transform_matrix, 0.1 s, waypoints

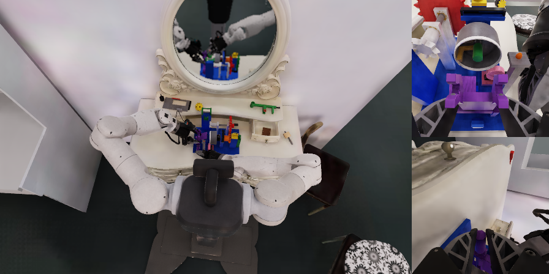R 336 73 49, 43 79 -44, 2 48 87, 15. L 407 80 79, -2 -73 -68, -100 1 1, 44. Camera -199 12 1242, 47 2 -88, 6 -100 1
right matrix: -0.904 0.016 0.427 0.336 0.381 0.485 0.787 0.073 -0.194 0.875 -0.444 0.049; gripper: 0.015
left matrix: 0.000 -1.000 -0.017 0.407 -0.685 0.012 -0.729 0.080 0.729 0.012 -0.684 0.079; gripper: 0.044

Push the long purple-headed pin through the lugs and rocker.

right matrix: -0.903 0.013 0.430 0.340 0.382 0.486 0.786 0.072 -0.198 0.874 -0.444 0.049; gripper: 0.000
left matrix: 0.003 -1.000 -0.016 0.407 -0.684 0.010 -0.729 0.080 0.729 0.013 -0.684 0.079; gripper: 0.000
